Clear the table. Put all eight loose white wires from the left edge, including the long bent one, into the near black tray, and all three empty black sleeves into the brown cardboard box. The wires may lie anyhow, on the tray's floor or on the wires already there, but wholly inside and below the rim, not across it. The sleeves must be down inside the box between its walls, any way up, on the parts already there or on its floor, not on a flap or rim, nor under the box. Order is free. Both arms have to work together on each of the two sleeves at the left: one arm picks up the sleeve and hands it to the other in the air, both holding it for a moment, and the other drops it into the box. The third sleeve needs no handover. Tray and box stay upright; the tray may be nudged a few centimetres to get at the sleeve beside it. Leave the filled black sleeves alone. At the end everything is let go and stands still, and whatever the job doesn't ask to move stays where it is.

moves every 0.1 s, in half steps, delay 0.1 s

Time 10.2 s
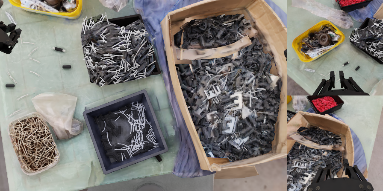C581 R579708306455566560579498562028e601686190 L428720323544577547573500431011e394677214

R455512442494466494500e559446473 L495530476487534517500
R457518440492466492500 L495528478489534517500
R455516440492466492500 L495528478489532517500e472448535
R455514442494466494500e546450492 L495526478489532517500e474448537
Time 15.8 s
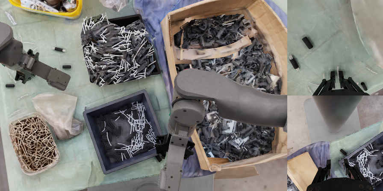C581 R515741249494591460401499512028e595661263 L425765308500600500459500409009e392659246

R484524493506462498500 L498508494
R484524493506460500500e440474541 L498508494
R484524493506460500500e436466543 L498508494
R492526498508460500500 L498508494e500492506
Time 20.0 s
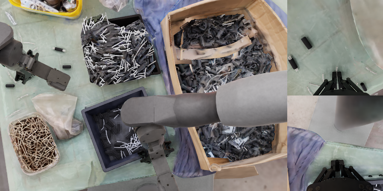C581 R509764247512594468406500465010e568657274 L425765308500600500459500409002e391656248

R500500500500500500491
R502486504 L502486498
R504472506 L502472498
R499448518 L500462502
R493436524 L500462504
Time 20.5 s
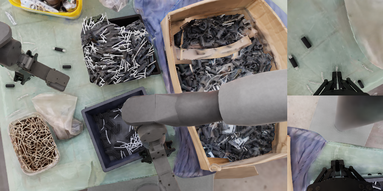C581 R510759248512594467406500465010e569655274 L425761307500600499459499409002e390654247

R489436529 L500466504
R493458518 L500478504
R495464514496500498491e487460513 L500482504
R497464510490500497491e479458513 L500482502
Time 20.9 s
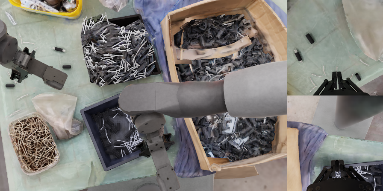C581 R509749250512593465406499465010e569648277 L425756307500600499459499409002e389652246

R495468522494498496491 L500482504
R499474518494498496491 L498484504
R497478512494500496491 L500488502e496484504
R495482512e482472507 L500490502e498482506
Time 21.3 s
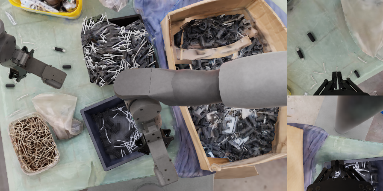C581 R508744253515590460406500465010e566643278 L425754307501600499459499409002e388651246

R497484510496500498491e480468507 L498492504
R501484512 L498492504
R499486510498500498491 L500492502
R498486506496500498491 L498492500
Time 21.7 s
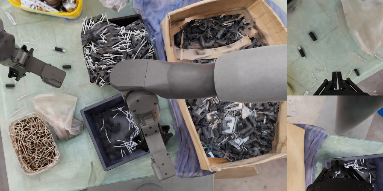C581 R508741254516589457406500465010e563640279 L425752308500600499459500409002e388649246

R498490506 L498494500
R498494506e488482503 L500496502
R498496504e488482503
R500496506
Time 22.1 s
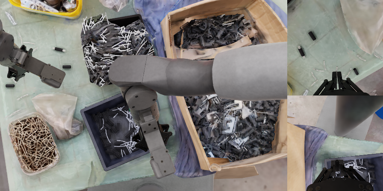C581 R508740254516588456406500465010e563638279 L425752307500600499459499409002e388649246

hold
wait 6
R514482507502506500491 L510480492
R529462517502512502491 L519458483
R539450524504516502491 L537464472502498498499
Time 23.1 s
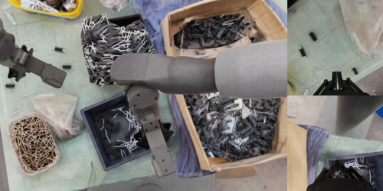C581 R510736256514589456405500468010e566634279 L427748306500600499459499409002e387648245

R539448524506518502491 L550480463500496496499
R541450524506516502491e552434491 L558496453498496496499
R543452526506516502491e547430488 L556500453498496496499
R552462531506516500491 L558502453498496494499
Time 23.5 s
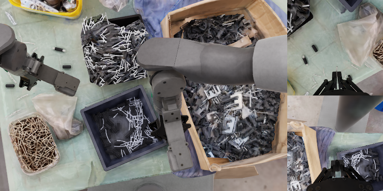C581 R518727261508590458402499480009e578624278 L437745298503600499463500407002e386647244

R554468533506518500491 L558502453498496494499
R556480531506518500491 L558502453498496494499
R558488533506516500491 L560502451498496494499
R560494533504516500491e549478475 L560502451498496496499e507504512
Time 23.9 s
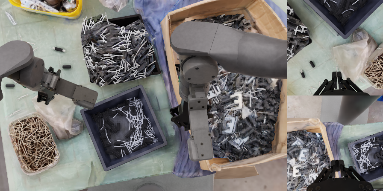C581 R529722268503592461400500492009e589617274 L448745290506600498467500406002e387649244

R558496535504518500491e549482473 L560502451498496496499e509506514
R560500535506518500491 L556502455498496496499
R560504535506518500491 L558502455498494494499
R554520529504518500491 L558502451498496494499
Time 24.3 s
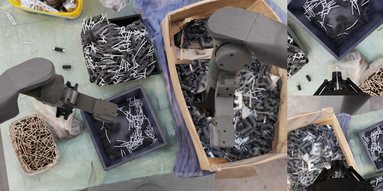C581 R540722274499593464400500504009e598615269 L460745281509600497472500404002e389651246

R547534528504518500491 L558500453500496494499
R535554514504518500491 L560500453500496494499
R522566505504518500491e527556489 L560502451498496494499
R512570495502516498491e522564493 L558512453498496494499
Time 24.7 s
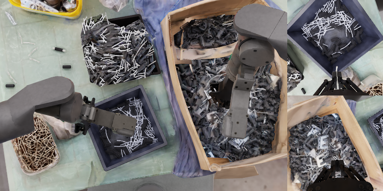C581 R547731279495595469401500516009e603620266 L471745272513599497475500403002e392657248

R506570492502514500491 L556520457498494494499
R504566492500508500491 L544540466498494494499
R508562494 L535556476498496494499
R504538496498500500514e500534500 L517564485
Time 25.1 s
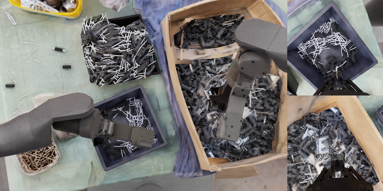C581 R548743279493595470402500522009e605628266 L480752266517598497479501402002e396664249

R502516494498500500511e506522494 L512562491
R500504496500500500508 L504538496500500502514
L500514494500500502514
L500502498500500500512
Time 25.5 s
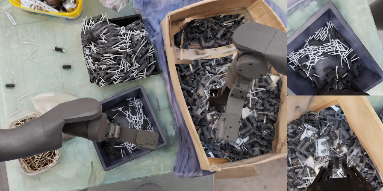C581 R548745279493595470402500522019e605632266 L482759265517598496480500402013e399669248

hold
hold
hold
hold
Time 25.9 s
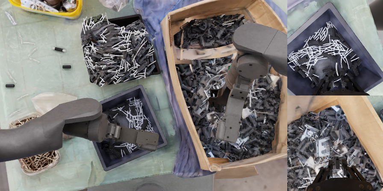C581 R549745278493595470402500522019e605631265 L482760265517598496479500402016e399668248

R500470500 L496490502
R500440500 L494478502
R496426508 L496472502
R498448508 L498480502
R498430506 L494462502
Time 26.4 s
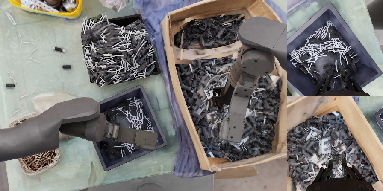C581 R549735278494595470402500522019e608625263 L481756265517598496479500402016e397666248

R500402502 L488440503
R496428508 L492456506
R498474508 L498484506
hold
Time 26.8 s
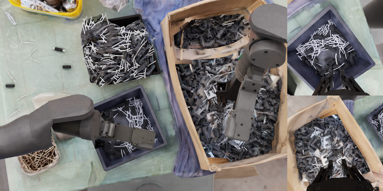C581 R548722278493595470402500521019e610620261 L480749265517598496479500402016e395662248

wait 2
L478488509500498502500
L457478518500496504500
L439482529502494504500
L436490533502494504500
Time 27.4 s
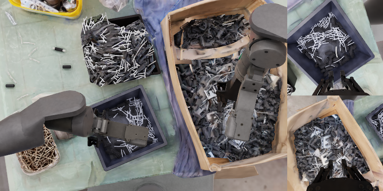C581 R549722278493595470402500522019e610619261 L473746268515599497482500402016e391658246

L432496532502494504500
L432498534502494504500
L430500534500494506500
L430500536500494506500
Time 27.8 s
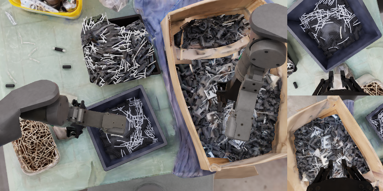C581 R549722278493595470402500522019e610619261 L460745274513599498485499401016e386652240

L430500536502494504500
L428500534502494504500
L428500534500492506500
L430500534500492506500
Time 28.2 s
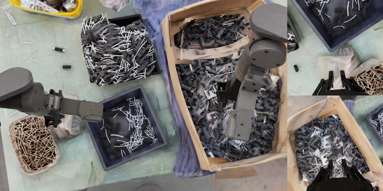C581 R549722278493595470402500522019e610619261 L446745280510599498489500401016e383647236

L432498534500494504500
L430498534500494504500
L428500536502494504500
L428500534502494506500
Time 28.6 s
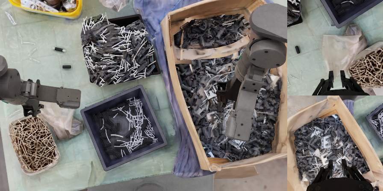C581 R549722278493595470402500522019e610619261 L433745287508600499492500400016e381643233

L428500532500494506500
L430498534500494504500
L430502534502494504500
L430506534502494506500
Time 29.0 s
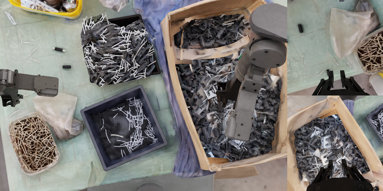C581 R549722278493595470402500522019e610619261 L419746292505600500496500400016e381642232

L455504520500496504500
L465514518500496504500
L469522518
L465524516500496502500
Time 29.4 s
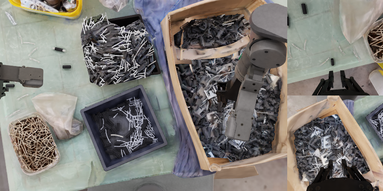C581 R549722278493595470402500522019e610619261 L411748297502600500498500400016e381642232

L478516507e502514500
L490520503e504516502
L496524500500498502500
L494524500
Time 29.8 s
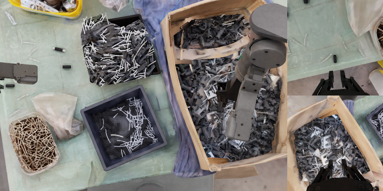C581 R549722278493595470402500522019e610619261 L408752298501600500500500400016e381645233

L496520500
L496518500
L496516500
L496516500498498502500
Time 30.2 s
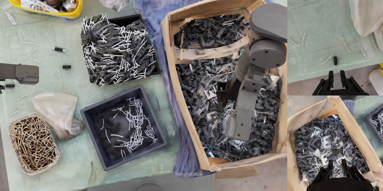C581 R549722278493595470402500522019e610619261 L407755298501600500501500400016e382646234

L496516500
L498512500
L496506498
hold
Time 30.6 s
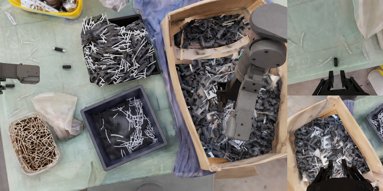C581 R549722278493595470402500522019e610619261 L407757298500600500502500400016e383648235

hold
L498522500
L496542500
L498542496
L498530496
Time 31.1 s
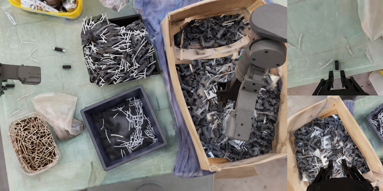C581 R549722278493595470402500522019e610619261 L406762298500600500502500400016e384649236

L500518500
L500512500
L500506500500500500484
L500504498500500500484
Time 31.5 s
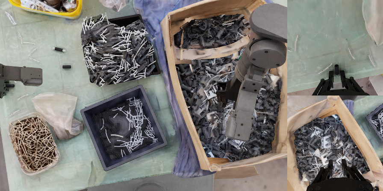C581 R549722278493595470402500522019e610619261 L406765299500600500502500400008e384651237

L500502498500500500493
L500502498500500500494
L500502498500500500494
hold
L500486498
L500472498
L500436502
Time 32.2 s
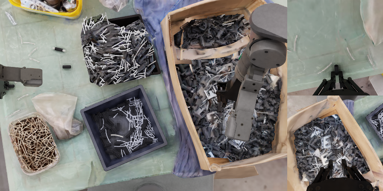C581 R549722278493595470402500522019e610619261 L406763298500600499502499400007e384649236

L500408506
L500434508
L500474508
hold
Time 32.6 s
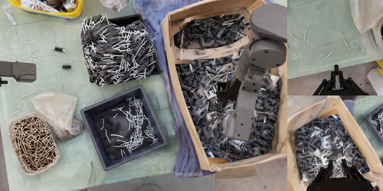C581 R549722278493595470402500522019e610619261 L406751298500600500502500400007e382645233

hold
hold
R472494505505502510500 L524488499502500492494
R444488511511502517500 L548478496501502484494
R431484514513502521500 L562470495501502482494
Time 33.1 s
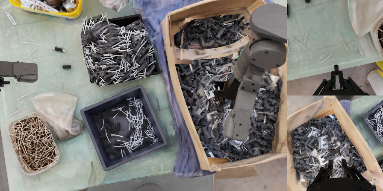C581 R543721280487596474403493523019e611620260 L411749298506600500502500400007e381644233

R428484512513502521500 L564470495501502482494
R430484512513500521500 L566468497501502480494
R428484512513500521500 L564468497501502480494
R428484512511500521500 L564468497501502480494
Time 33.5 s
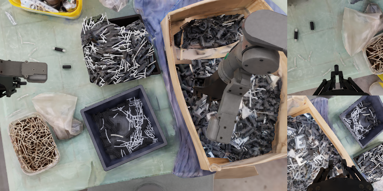C581 R529718283473595483405477522019e611620261 L424743296519598499501499400007e381643231

R426484510511500521500 L564470497501504480493
R426484510511498523500 L564470497501504482493
R426484510511498523500e498530504 L566468497501502482493
R428484510511498523500e496532506 L566468497501502480493
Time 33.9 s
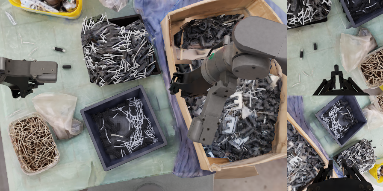C581 R515714286458590491410460519019e610623262 L437737295532595499499499400007e380642231

R424484508511498523500 L564468497501502480493
R426484510511498523500 L564470497501502480493
R426484508511498523500 L566470495501502480493
R428486508509496524500 L568470493501502480493
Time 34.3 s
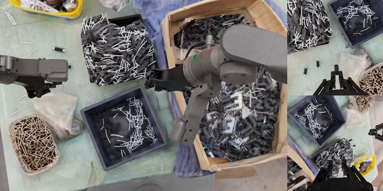C581 R500710289443582498418444514019e608628263 L450731294545589499498499400007e381642231

R426488508509496524500 L568470493501502480493
R456494506505498514500e490530507 L540482496499502488493
R464504504505498512500e490536505 L534486496499502490493
R458510506507498514500 L540482496499502488493
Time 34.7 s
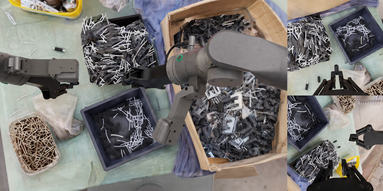C581 R490709290434575501425434509019e605632265 L460727293554584498497499400007e381643232

R456512502505498514500 L542480496501502488493
R472508501502500508500 L526488499502502492493e502514500
R480510503502500508500 L522492499500502494493e502514500
R480512503502498508500 L524492497498500492493
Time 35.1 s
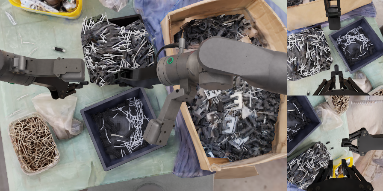C581 R483710291428570503431428506019e603637267 L466724293559581498495500400007e381645232

R482516501502498508500 L520492497500500494493
R484514499502500506500 L516492499500500496493
R488512499500500504500 L516492497500502496493
R488510499500500504500 L516494499500500494493
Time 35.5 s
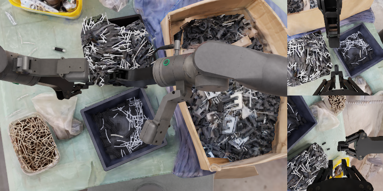C581 R480712291425566503434425504019e602639267 L469723292562579497496500400007e382646233

R488510501502500504500 L516492499
R488512499502498504500 L514494499500500496493
R490510501 L512494499
R496506500 L506496500
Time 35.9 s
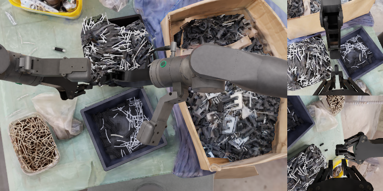C581 R478714291424565504435424503019e601641267 L471722292564577497495499400007e382646233

L504498500
hold
hold
R488508499
R480514497
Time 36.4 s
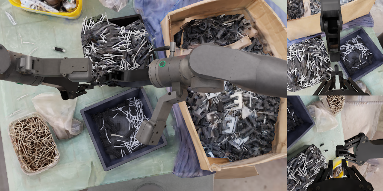C581 R477714291424565504435424503019e599642268 L472721292564577497495500400007e382646233

R480514497
R486512499
R488510499
R490508499
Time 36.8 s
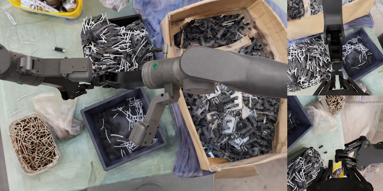C581 R474717291424565503435424503019e597643269 L472721292564577497495500400007e382646233

R492508498
R490510501
R490510501
R492508500
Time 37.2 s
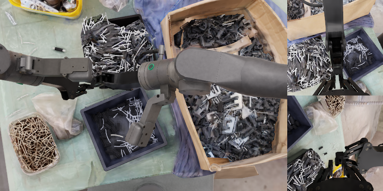C581 R472718291424565503435424503019e595644270 L472721292564577497495500400007e382646233

R496504502500500502480
R498502500500500502480
R500502500500502500490
R500500500500502500492
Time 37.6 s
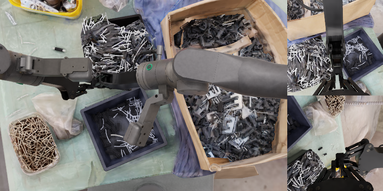C581 R472719291423564504436423503008e594645270 L472721292564577497496500400007e382646233

R500500500500500500492
R500500500500500500492
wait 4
L500500500500500500514
L500500500500500500509
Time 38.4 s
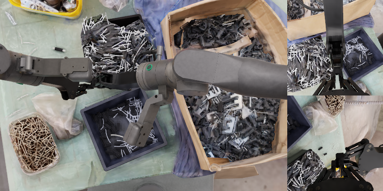C581 R472719291423564504436423503008e594645270 L472721292564577497496500400009e382646233

L500500500500500500507
hold
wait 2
R524488499 L484514501
R548478498 L470526502
